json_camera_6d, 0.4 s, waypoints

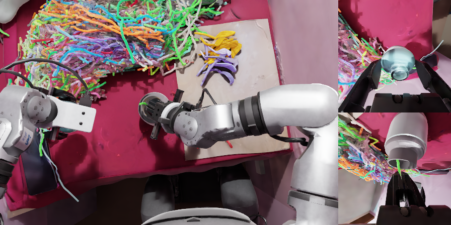R -45 -17 622, -57 -28 77, -31 94 12, 4. L -224 12 613, 9 14 99, -20 97 -12, 67. Camera 718, -10 -13 -99
{"right": {"position": [-0.045, -0.017, 0.622], "rotation": [0.761, 0.175, 0.624, -0.311, 0.943, 0.115], "gripper": 0.004}, "left": {"position": [-0.224, 0.012, 0.613], "rotation": [0.977, 0.182, -0.113, -0.195, 0.973, -0.123], "gripper": 0.067}}

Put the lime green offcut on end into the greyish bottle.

{"right": {"position": [-0.040, -0.019, 0.638], "rotation": [0.765, 0.170, 0.621, -0.304, 0.945, 0.116], "gripper": 0.000}, "left": {"position": [-0.224, 0.012, 0.613], "rotation": [0.977, 0.182, -0.113, -0.195, 0.973, -0.122], "gripper": 0.055}}
